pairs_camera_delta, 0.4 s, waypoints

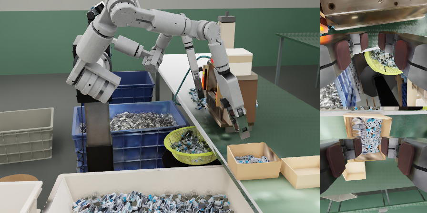R 333 105 1435, 33 83 44, -14 -42 90, 53. L 235 -56 2007, 26 95 19, -6 21 -98, 34. Camera 769, 0 -94 -34

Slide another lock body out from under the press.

R: position x=+0 y=+0 z=+0 rotation rx=+0.0 ry=-0.1 rz=-0.1 grip=-1 | L: position x=-1 y=+2 z=+19 rotation rx=+2.4 ry=-4.7 rz=-4.8 grip=+3
